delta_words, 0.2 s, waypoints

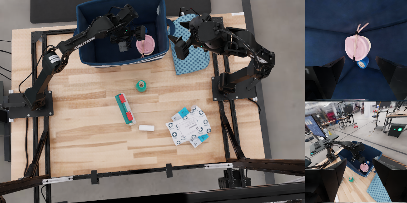R 86 988 428, -74 46 48, 61 18 77, 65. L -77 1339 539, 49 87 6, -87 49 6, 76. Camera 1479, 0 98 18, 100 0 0

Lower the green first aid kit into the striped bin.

R right 0 open 1 L right 4 up 51 near 22 tipnear 2 tipright 6 open 1
